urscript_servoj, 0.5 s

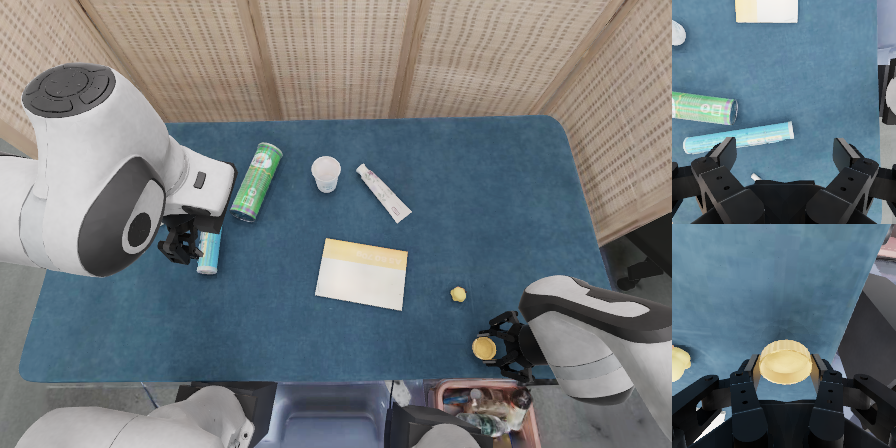R joints 21 -3 -48 -169 32 146 -26, 233 -316 47, -9 42 -90, -97 -24 -1, 44. L joints -1 -41 0 -153 1 112 45, 331 249 320, 0 2 -100, -100 3 0, 85. Camera 158 1 878, 35 6 -93, 15 -99 -1
servoj([0.3616, -0.0563, -0.8363, -2.9579, 0.5565, 2.5563, -0.4536]) # right
rq_move(122) # right
servoj([-0.0126, -0.7094, 0.0030, -2.6705, 0.0165, 1.9622, 0.7931]) # left
rq_move(0) # left

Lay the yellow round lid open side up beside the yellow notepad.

servoj([0.2847, -0.1695, -0.8159, -2.9847, 0.3446, 2.5329, -0.2859]) # right
rq_move(242) # right
